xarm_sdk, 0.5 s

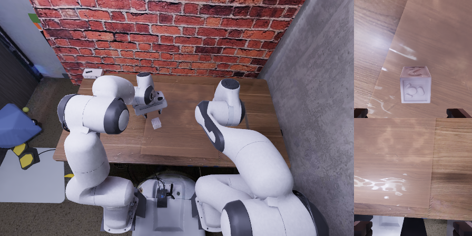R 330 -247 304, -2 0 -100, 1 -100 0, 78. L 484 94 122, -28 -10 -95, 35 -94 -1, 78. Camera -125 -31 1111, 51 -2 -86, -1 -100 2
right.set_servo_cartesian([329.6, -246.5, 303.9, -179.8, 1.0, 0.5])
right.set_gripper_position(850)
left.set_servo_cartesian([484.2, 94.0, 122.3, -179.7, 17.4, 20.4])
left.set_gripper_position(850)

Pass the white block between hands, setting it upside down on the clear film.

left.set_servo_cartesian([491.1, 84.3, 97.9, -179.9, 17.7, 21.8])
